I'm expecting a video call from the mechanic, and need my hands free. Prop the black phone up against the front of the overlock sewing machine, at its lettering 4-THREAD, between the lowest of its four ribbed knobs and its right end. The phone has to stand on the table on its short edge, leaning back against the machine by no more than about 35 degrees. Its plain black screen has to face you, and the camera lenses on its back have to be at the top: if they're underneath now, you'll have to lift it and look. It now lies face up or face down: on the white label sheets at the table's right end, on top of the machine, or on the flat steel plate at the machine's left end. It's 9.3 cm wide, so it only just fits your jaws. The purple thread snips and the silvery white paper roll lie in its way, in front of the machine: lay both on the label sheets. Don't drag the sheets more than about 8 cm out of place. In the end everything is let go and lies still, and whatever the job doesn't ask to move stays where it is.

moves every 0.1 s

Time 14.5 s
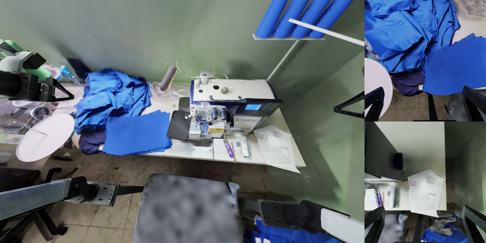C560 R618565297502587549600501494098 L396567317503589546600500494098

R492513499500500500495
R484525498500501500495
R479530496
R478528494503503500493
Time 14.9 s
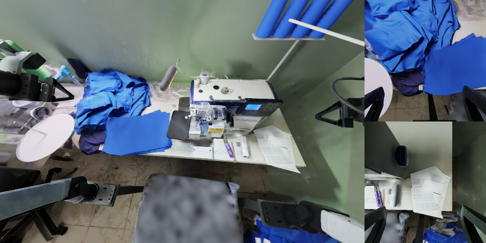C560 R613575297501588547600501496093 L396567317503589546600500494098

R479528494504504499493
R480528494503505500500
R480529495502505500494
R481530496502506500494
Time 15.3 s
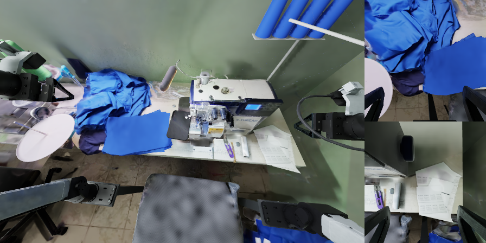C560 R606585296501588548600501496086 L396567317503589546600500494098

R481530496502506500500
R482530496503506500493
R481529497503506500493
R482529497503506500500
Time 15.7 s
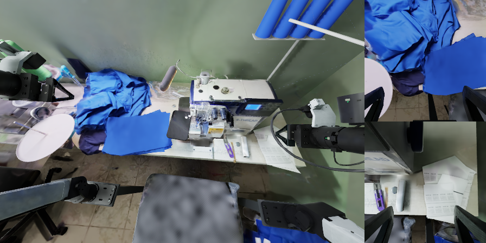C560 R598597294502588548600500496077 L396567317503589546600500494098

R482529497503506500494
R482530497503506500494
R483528498503506500500
R483529498503507500493
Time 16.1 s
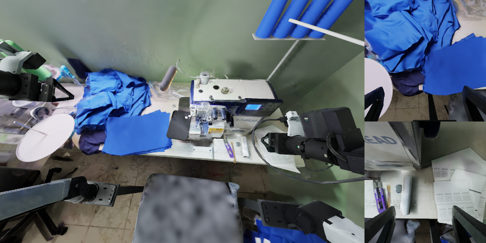C560 R590609293503587549600500495072 L396567317503589546600500494098

R482530499503507500493
R483530498502506500500
R491520499502506500500
R493516500502506500494
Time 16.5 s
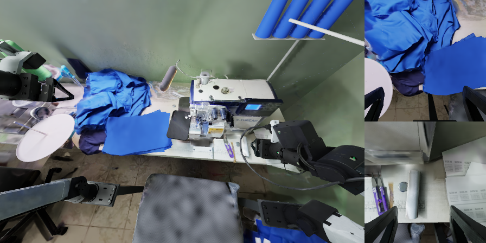C560 R584620291504587550600500493065 L396567317503589546600500494098

R492513502503505500494
R491514500502504500500
R493512500502504500500
R495509501503504500500
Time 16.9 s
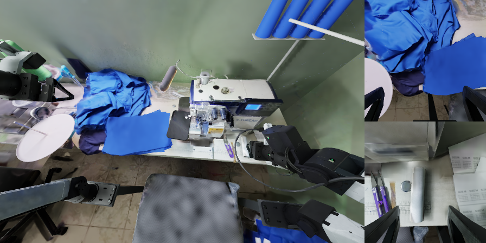C560 R581625291505586550600500491061 L396567317503589546600500494098

R496507502502503500500
R497506502502503500500
R496505502502502500500
R495506501502502500500
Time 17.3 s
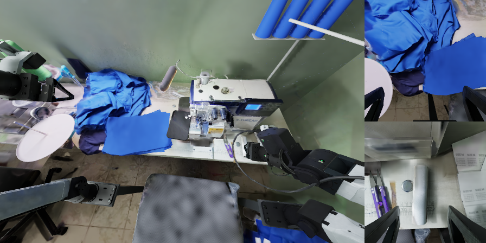C560 R579628291505586550600500490061 L396567317503589546600500494098

R496505501
R498503502502502500500
R499500502502502500500
R499498503
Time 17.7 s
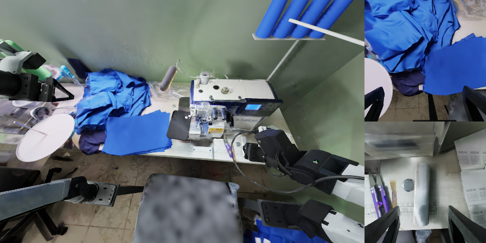C560 R579629291506586550599499490061 L396567317503589546600500494098

R499498503
R499498503
R499498503
R499498503
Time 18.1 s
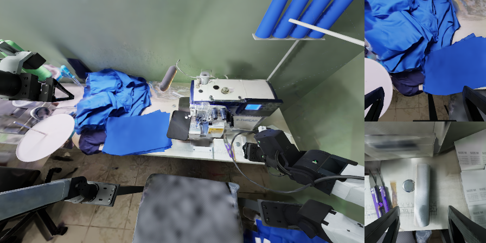C560 R578629291506586551599499489061 L396567317503589546600500494098

R500498502
hold
hold
hold
R499502502501500500500
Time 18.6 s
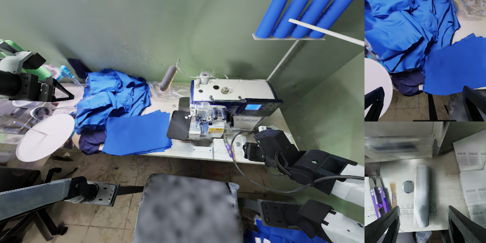C560 R579629291507586551599499488061 L396567317503589546600500494098

R498505503
R500507501501500499500
R501510499
R502510499501501499500
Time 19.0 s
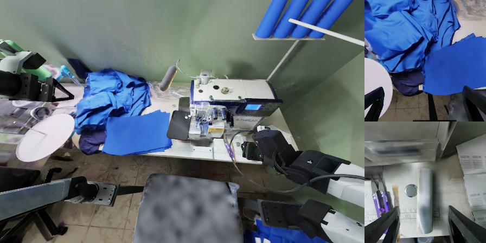C560 R577630293506584554599500488061 L396567317503589546600500494098

R502510500
R503510499
R502511500
R502510499500500498500
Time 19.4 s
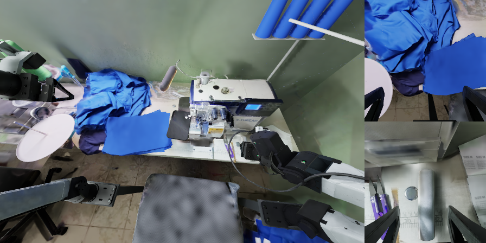C560 R577632294506583555599501488061 L396567317503589546600500494098

R503510499
R504510499
R503510500
R504511500
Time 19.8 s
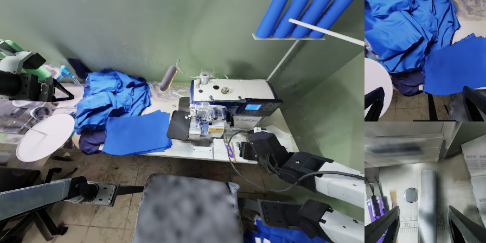C560 R577634294507583556599500488061 L396567317503589546600500494098

R504511500
R505510499
R505510499
R505511500
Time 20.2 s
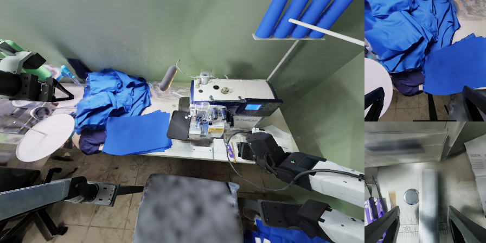C560 R576637295506582556599501488061 L396567317503589546600500494098

R505511500
R506511500497500499500
R505511500
R504510500
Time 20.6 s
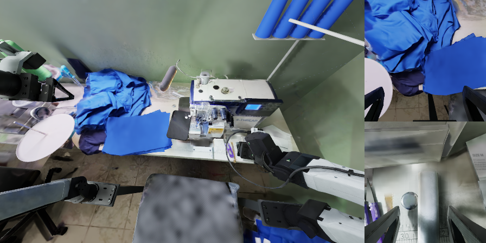C560 R577639296507582556599501487061 L396567317503589546600500494098

R504511499498498499500
R504512500498498499500
R504512499497498499500
R504512498496499499500
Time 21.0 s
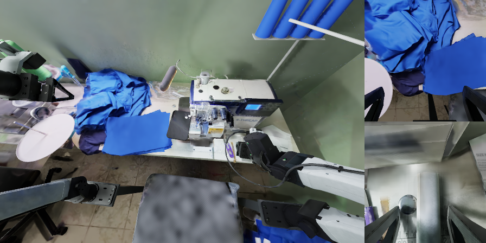C560 R577641297507582557599500487061 L396567317503589546600500494098

R503512499497499499500
R503511499497498500500
R504513498497498499500
R505515497496498499500
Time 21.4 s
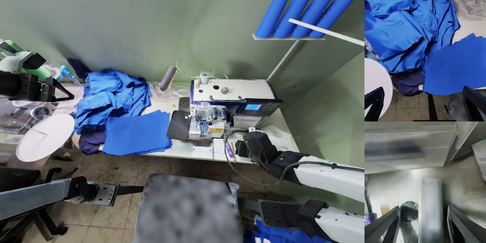C560 R577642299507581559599501487061 L396567317503589546600500494098

R500500500500500500500
R500500500500500500500
hold
hold
R501501499499500500495
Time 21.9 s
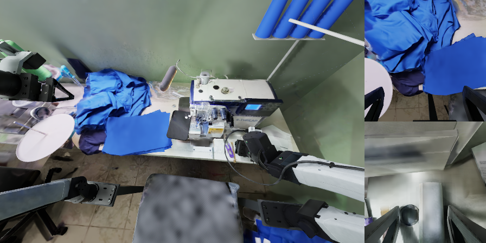C560 R577642300508580560599501486060 L396567317503589546600500494098

R501501499499500500495
R501501499499500500491
R501501499499500500491
R500501499499500500491
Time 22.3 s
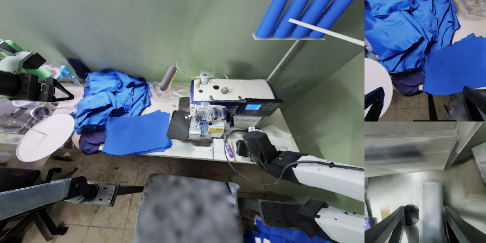C560 R577642300508580560599501486048 L396567317503589546600500494098

R500501499499500500491
R500500499499500501491
R500500500500500501491
R499500499500499501491
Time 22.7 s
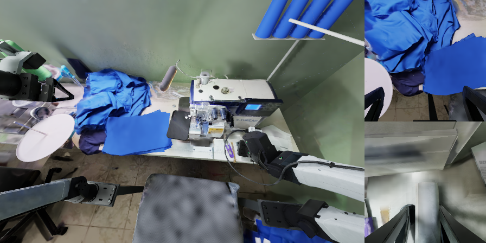C560 R577642300508580560599501486036 L396567317503589546600500494098

R499501499500499500491
R499501499500499500491
R499501499500500500491
R500501499500500500491
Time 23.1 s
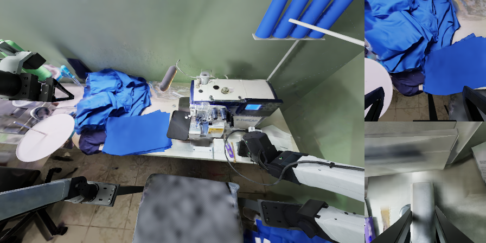C560 R577642300507580560599501486023 L396567317503589546600500494098

R500501500500500500491
R501501500500500500491
R500501499500500500491
R500501499500500500495
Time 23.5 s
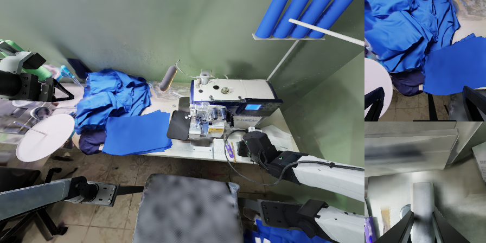C560 R577642300507580560599501486020 L396567317503589546600500494098

R500501499500500500495
R504492498500500500495
R507483496499500500506
R508474495
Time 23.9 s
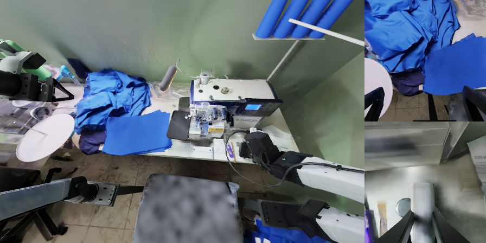C560 R578641298508582557599500487020 L396567317503589546600500494098

R506467501503500501500
R501472506504499502500
R498478510505499502500
R496483512505499501500
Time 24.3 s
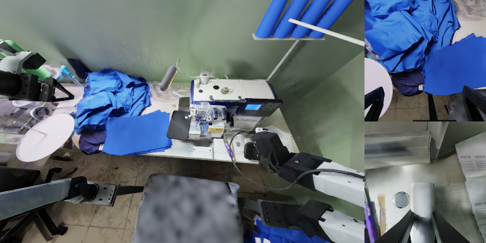C560 R581637296508582556599500486020 L396567317503589546600500494098

R496485512504500501500
R496485511504500501500
R496485511504500501500
R497487510504500501500
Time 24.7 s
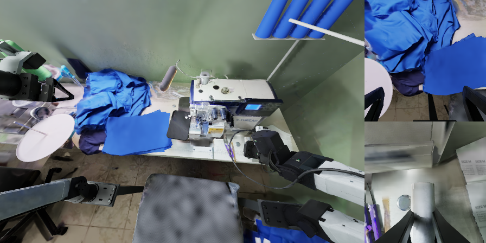C560 R580635297507581558599501487020 L396567317503589546600500494098

R499492506
R500496503
R501498502
R501498502
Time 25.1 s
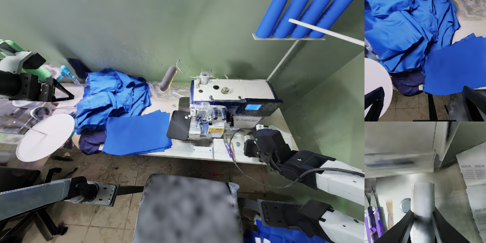C560 R579633298506581559599502487020 L396567317503589546600500494098

hold
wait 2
R508499498500492499500
R515499495500484499500
R518502490499476500500
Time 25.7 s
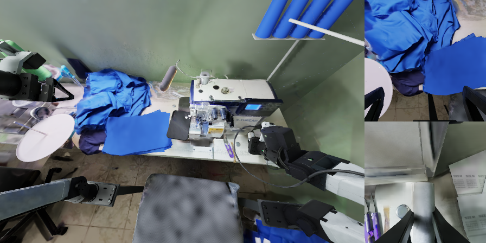C560 R584629300504578563600503491020 L396567317503589546600500494098

R516511483496469499500
R511515481494465499500
R506514481495463499500
R503514480495462500500
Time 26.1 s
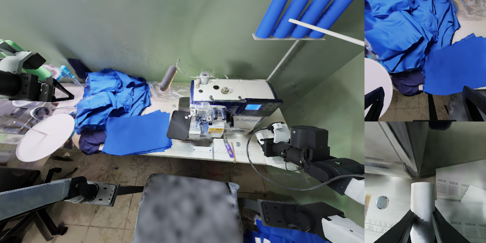C560 R593629300493578562600501510020 L396567317503589546600500494098

R502515481495461501500
R501512485496461502500
R499508492498460503500
R499500502501460504500
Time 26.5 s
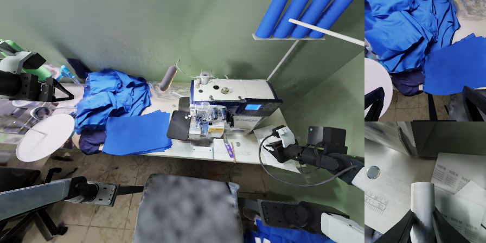C560 R600633295476584549591503541020 L396567317503589546600500494098

R500496509504461505500
R501497512505462505500
R502498513506463505500
R503498517507464505500
